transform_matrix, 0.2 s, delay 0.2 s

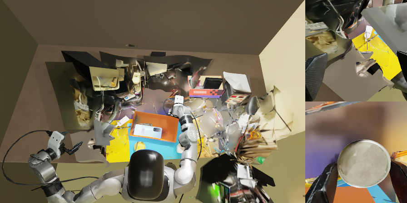R 397 -136 31, 33 -4 -94, -12 -99 0, 58. L 160 348 261, 70 -42 -58, -48 -88 5, 82. Camera -12 -14 1113, 40 2 -92, 5 -100 0
right matrix: 0.938 -0.115 0.326 0.397 -0.109 -0.993 -0.039 -0.136 0.329 0.001 -0.944 0.031; gripper: 0.058
left matrix: 0.524 -0.480 0.704 0.160 -0.244 -0.876 -0.416 0.348 0.816 0.046 -0.576 0.261; gripper: 0.082

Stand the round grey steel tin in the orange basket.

right matrix: 0.944 -0.048 0.327 0.399 -0.044 -0.999 -0.022 -0.137 0.327 0.006 -0.945 0.082; gripper: 0.048
left matrix: 0.524 -0.480 0.703 0.160 -0.245 -0.876 -0.416 0.347 0.816 0.046 -0.577 0.261
